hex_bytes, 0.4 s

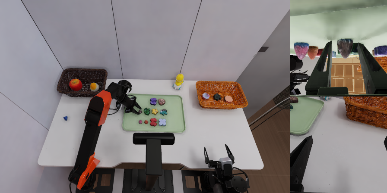R 353 775 232, -5 6 100, 98 -19 6, 94. L -25 880 491, 66 74 -16, 23 0 97, 34. Camera 900, 1 83 56, 100 -2 0

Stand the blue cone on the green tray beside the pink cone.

80080080080080080000084C7F866479D92289CA0A
